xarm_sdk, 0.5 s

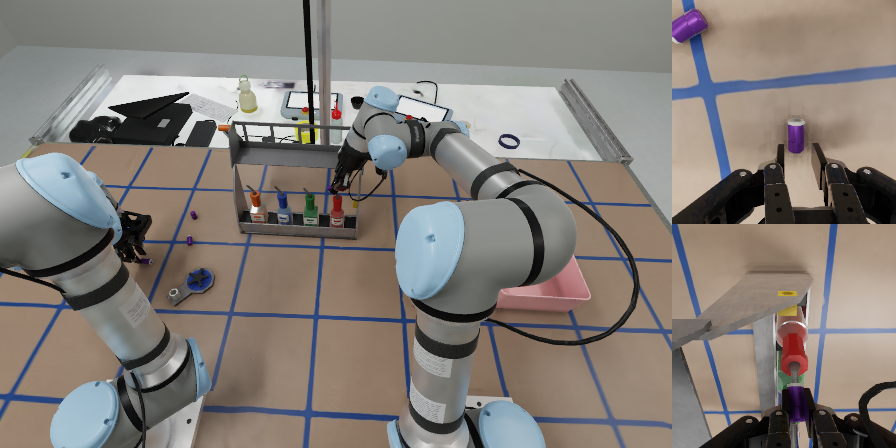R 622 -42 205, 0 35 -94, -100 0 0, 16. L 470 547 34, -1 -4 -100, -100 10 0, 28. Camera -110 -63 949, 63 1 -78, 4 -100 1
right.set_servo_cartesian([622.5, -42.2, 205.2, 179.9, 20.4, -90.3])
right.set_gripper_position(150)
left.set_servo_cartesian([470.3, 546.6, 34.5, 179.7, -2.1, -95.5])
left.set_gripper_position(265)

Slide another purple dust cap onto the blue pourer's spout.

right.set_servo_cartesian([621.2, -43.2, 203.3, 179.8, 20.2, -90.4])
right.set_gripper_position(1)
left.set_servo_cartesian([471.6, 552.5, 40.4, 179.9, -17.7, -95.6])
left.set_gripper_position(269)
